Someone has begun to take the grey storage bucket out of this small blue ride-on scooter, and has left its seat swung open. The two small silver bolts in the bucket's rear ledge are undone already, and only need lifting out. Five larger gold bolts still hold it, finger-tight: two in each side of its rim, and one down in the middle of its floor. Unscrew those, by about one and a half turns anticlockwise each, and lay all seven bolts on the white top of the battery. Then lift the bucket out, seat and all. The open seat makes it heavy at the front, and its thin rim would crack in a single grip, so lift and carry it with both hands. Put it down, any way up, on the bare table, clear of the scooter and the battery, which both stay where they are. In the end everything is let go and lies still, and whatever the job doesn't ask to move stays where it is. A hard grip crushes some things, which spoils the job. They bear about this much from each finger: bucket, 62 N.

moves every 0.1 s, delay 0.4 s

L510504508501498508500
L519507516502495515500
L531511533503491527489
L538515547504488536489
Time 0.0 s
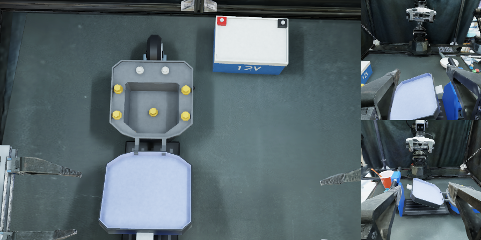C580 R543649248400496502501500600068 L463655248600502498499493400069

L534520556502488542487
L527522559499488543492
L514523560495489542489
L506524561494490542492
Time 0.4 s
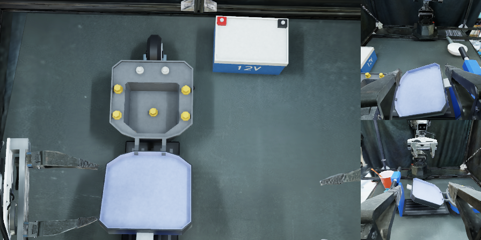C580 R543649248400496501501500600068 L471660254596527504506496400062

L494523561491491542489
L487523560489491541493
L480521554487492537490
L476519548486493533494
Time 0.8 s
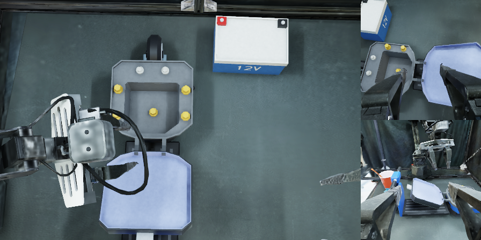C580 R543649248400496502501500600068 L480672273566573514518503402047

L478514536488494525494
L481511527491495518500
L490501516496497508500
L496494510
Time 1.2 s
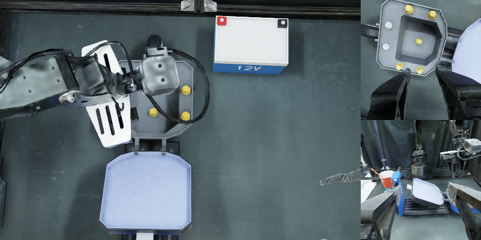C580 R543649248400496501501500600068 L476684291520598505525500403035

L500489506
L500488505
L500488505502500498500
L501488505502500498500
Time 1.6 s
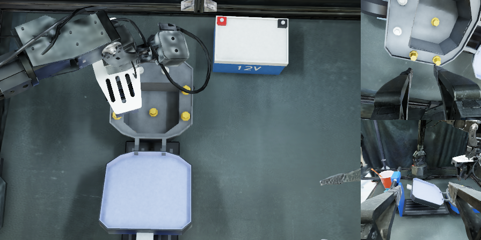C580 R543649248400496501501500600068 L471690298497600495530496405031

L499490504
L499492503
L499493502
L500495500
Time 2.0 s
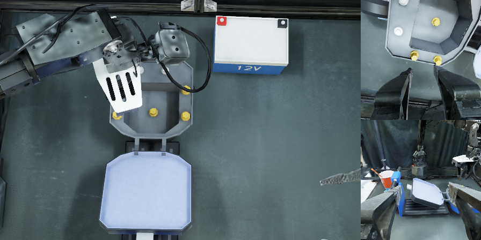C580 R543649248400496501501500600068 L471690299497600495530496405031

L500497500
hold
hold
hold
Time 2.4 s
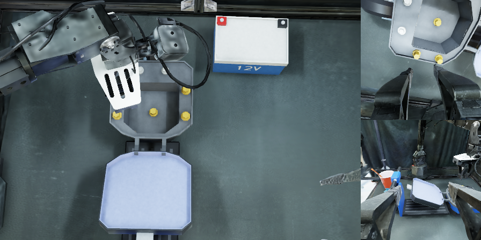C580 R543649248400496501501500600068 L471688300498600496530497405031

hold
L500503500500515499500
L500505501500531499500
L498510501500547500500
L496515500500556501500
L495517500501560501500
L495517500501561501500
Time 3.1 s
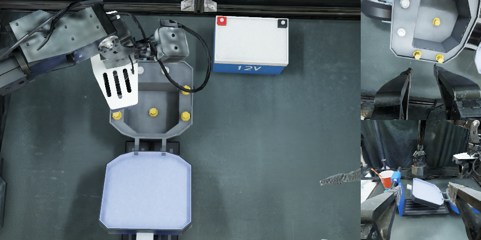C580 R543649248400496501501500600068 L471687300499600497518497402031

L495517499500561501500
L495517499500561502500
L494519499500559502500
L494522499500557502500
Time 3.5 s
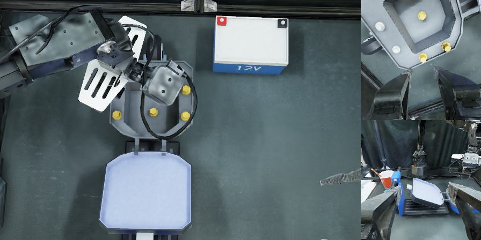C580 R543649248400496501501500600068 L470691301499600498449498414031

L494522499500536502500
L495522498499516502500
L495517497498504502500
L495514496498501502500
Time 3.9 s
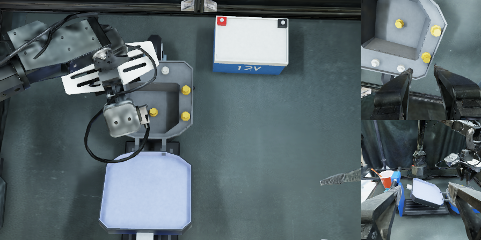C580 R543649248400496501501500600068 L469695303499600501403499477031

L495512495498500503500
L495511496498500503500
L495511495497500503500
L495511495497500502500
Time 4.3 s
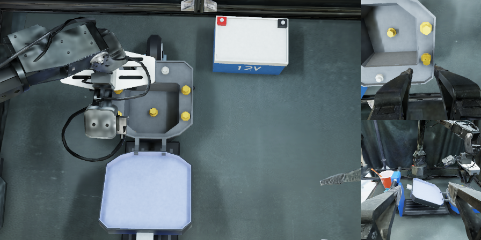C580 R543649248400496501501500600068 L469698303500600502400500500031

L496509496
L498506498
L499503499
L499502500
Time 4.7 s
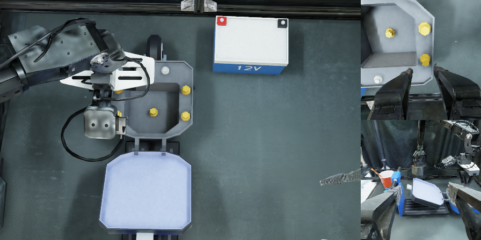C580 R543649248400496501501500600068 L468699303499600502400499500031

hold
hold
hold
hold
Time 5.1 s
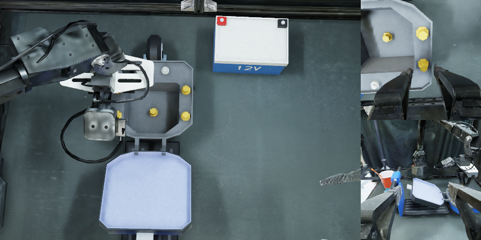C580 R543649248400496501501500600068 L468701302498600500400498500031

L500502500
L500504499
L500503499
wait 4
L500500500500500500469
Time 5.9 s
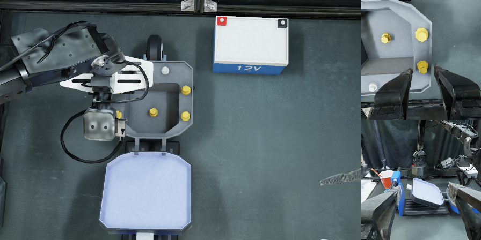C580 R543649248400496501501500600068 L467702302498600500400498500031

L501500500500500500469
L501499500500500500482
L500500500500500501490
L500500500500500500490
L501500500501500500490
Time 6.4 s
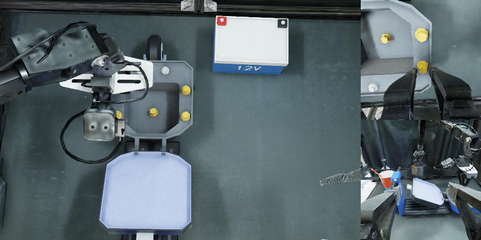C580 R543649248400496501501500600068 L467702302498600500400498500014

L501500500500482500490
L501500499500465500490
L501499500499443499490
L501499500499430499490
L502499500499423499490
L501498501499422498490
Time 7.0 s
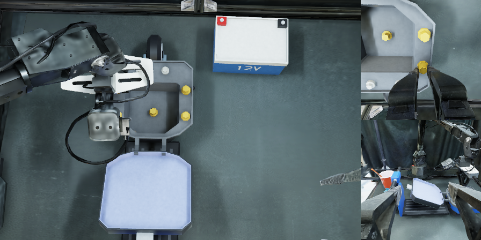C580 R543649248400496501501500600068 L467702302498600500401498486011

L501499501499422498490
L501499501499422498490
L501499502499422499490
L501498502499421499490
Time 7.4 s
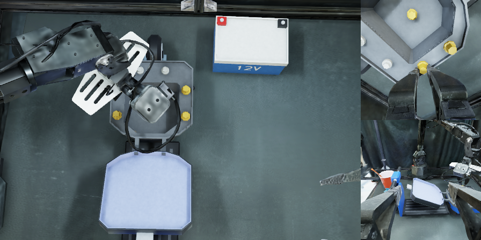C580 R543649248400496501501500600068 L468702302499600498449498414011

L501499501499421498490
L501498501499422498490
L500499502499422498490
L500499502499421498490
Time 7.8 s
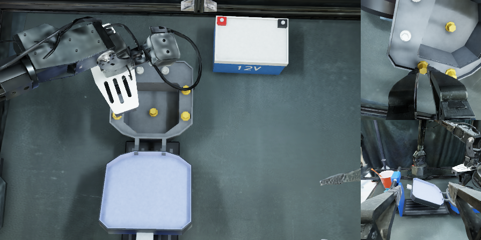C580 R543649248400496501501500600068 L469702302500600498547498412011

L500498501500421498490
L500498501500421498490
L499499501500422498490
L500499500500422498490
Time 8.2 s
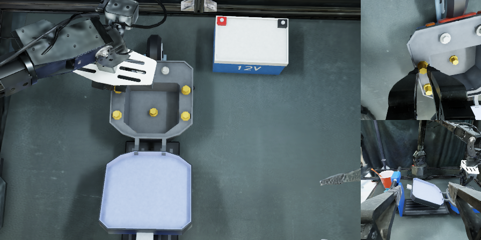C580 R543649248400496501501500600068 L469702302501600499600499494011

L500498501500422498490
L499499500500422499490
L499499500500434499490
L500499500500446499490
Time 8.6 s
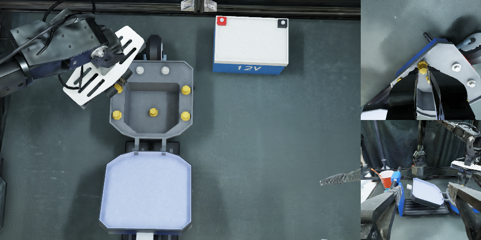C580 R543649248400496501501500600068 L469701303500600501556499583011

L499499500500470499516
L500499500501488499516
L499499499501498500513
hold
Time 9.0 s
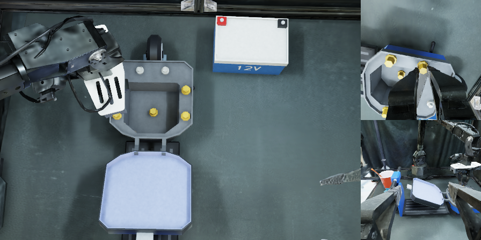C580 R543649248400496501501500600068 L468701303499600501467499594011

L499498499
L500498499
hold
L500498499501523500500
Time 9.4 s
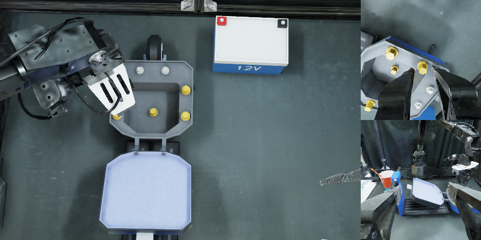C580 R543649248400496501501500600068 L468702303499600501450498587025

L500498499501545500500
L500498500501572501500
L500498501501589501500
L500498503502597501500
L501498505502598501500
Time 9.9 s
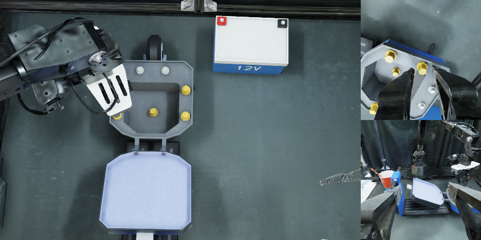C580 R543649248400496501501500600068 L468702303499600501466498594025

L501499506502597501500
L502499506502597501500
L503499507502598501500
L504499506502599501500
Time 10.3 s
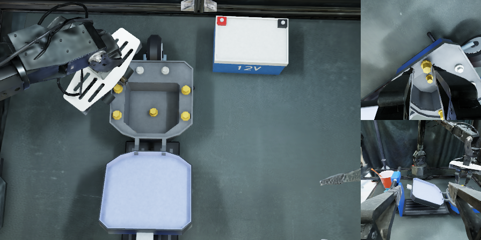C580 R543649248400496501501500600068 L468701302501600501571499570026

L504498504502599501500
L505499504502599501500
L506498503502599501500
L505498503502599501500
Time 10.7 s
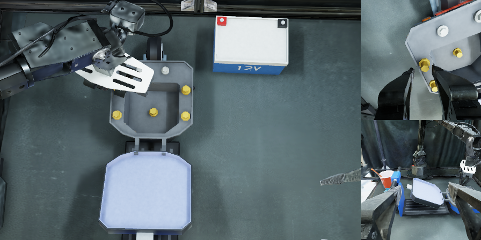C580 R543649248400496501501500600068 L468701301501600498588499452026

L505498503502599501500
L503498502501599501500
L502497501501584500500
L501497501501569500500
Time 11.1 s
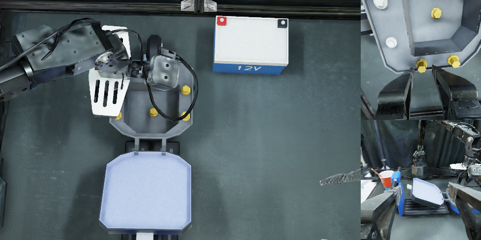C580 R543649248400496501501500600068 L467702301498600498478497403026

L501497501501539499500
L500497502500515499500
L500497502500503499500
L500498502
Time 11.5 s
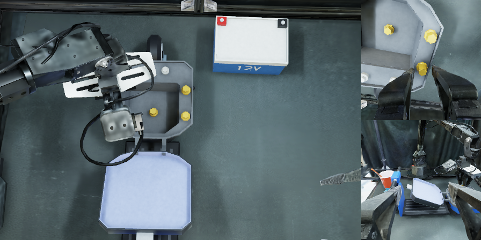C580 R543649248400496501501500600068 L467702302496600500401496484026

L500498502
L500498502
L500498502
L500498502
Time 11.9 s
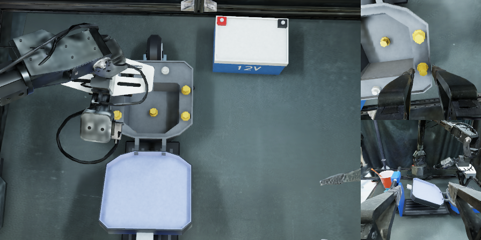C580 R543649248400496501501500600068 L467702302497600500400497507026

L500498502
L501498501
hold
hold
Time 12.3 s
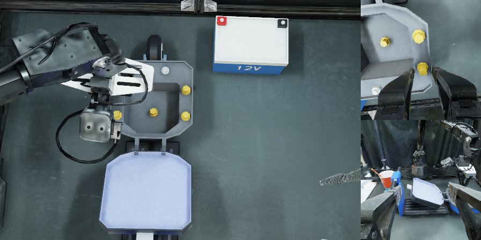C580 R543649248400496501501500600068 L467702302497600500400497508026

hold
L501499501500500499474
L501499500500500499474
L501499500500500500487
L500500501501500500489
L500500501501500500489
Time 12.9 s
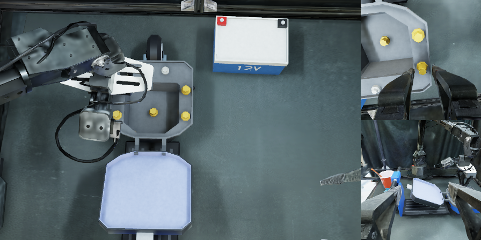C580 R543649248400496501501500600068 L467701302497600500400497508019

L501500500500500500489
L501500500500482500490
L501500500500463499490
L500500500499441499490
L501500501499427499490
L501500500499421499490
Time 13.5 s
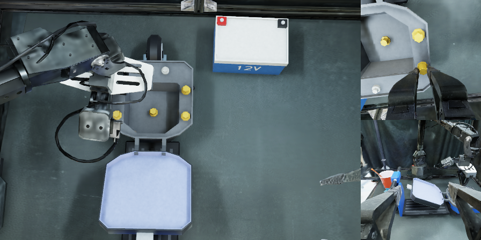C580 R543649248400496501501500600068 L467701302497600500400497504011

L501499501499420499490
L500500501499420499490
L500500501499419499490
L500499501498418499490
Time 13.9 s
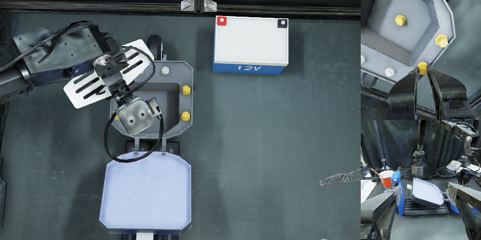C580 R543649248400496501501500600068 L468701301499600499426498433011

L500499501498418499490
L499500501498419499490
L499499501499419499490
L499500500499419499490
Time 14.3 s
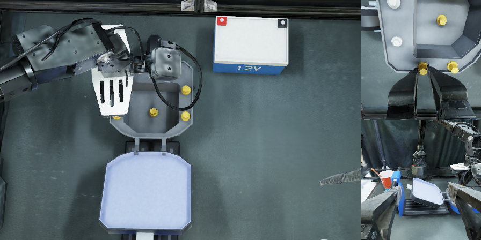C580 R543649248400496501501500600068 L469701301500600499521499402011

L500500499499419498490
L500500499499420498490
L500499499499420498490
L499499499499419498490
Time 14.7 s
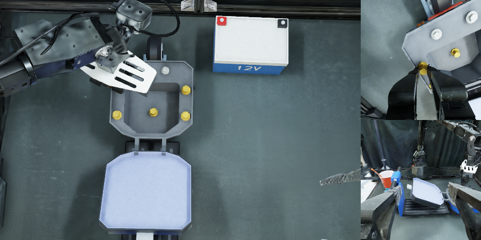C580 R543649248400496501501500600068 L469701302501600499596498471011

L500499499499419498490
L500500499499431498490
L500500499500444499490
L500499499500469499490
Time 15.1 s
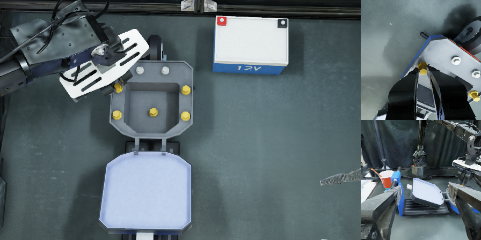C580 R543649248400496501501500600068 L469701303500600501572499569011

L500496499501488499490
L500492499
L500488499
L500491499
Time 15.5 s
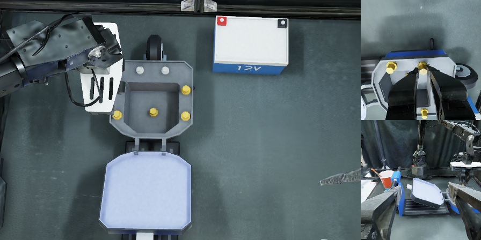C580 R543649248400496501501500600068 L468700303499600501497499600011

L501495499
hold
hold
hold
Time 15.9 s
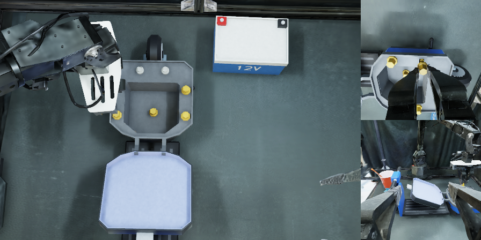C580 R543649248400496501501500600068 L468698303500600502491498600011

hold
hold
hold
L500493499
L500485500500501501490
